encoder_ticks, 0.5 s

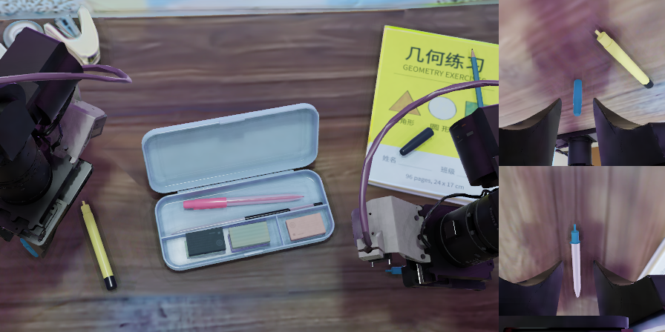R joints 12 73 35 -47 -19 -77, 175 -247 18, 0 34 -94, 100 1 0, 39. L joints -26 92 57 -54 0 0, 210 208 42, 1 0 -100, -44 -90 0, 40. Camera 1 11 699, 41 -7 -91, -4 -100 6
2189,2881,2442,1517,1826,1169,39,1751,3100,2696,1437,2048,2050,40

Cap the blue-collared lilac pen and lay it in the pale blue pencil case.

2197,2891,2432,1534,1826,1175,40,1747,3126,2694,1442,2047,2052,40
